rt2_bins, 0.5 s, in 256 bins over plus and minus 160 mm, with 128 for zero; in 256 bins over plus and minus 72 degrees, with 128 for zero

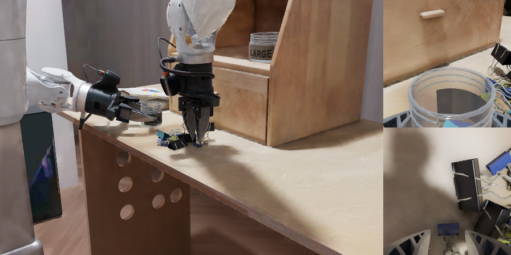R 387 -96 22, 0 0 -100, 10 99 0, 27. L 381 73 35, 69 -68 -26, -70 -71 0, 50. Camera -197 -792 323, 61 74 -29, 77 -64 -1

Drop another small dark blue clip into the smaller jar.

0 128 128 121 128 128 128 177 128 128 128 128 128 128 229
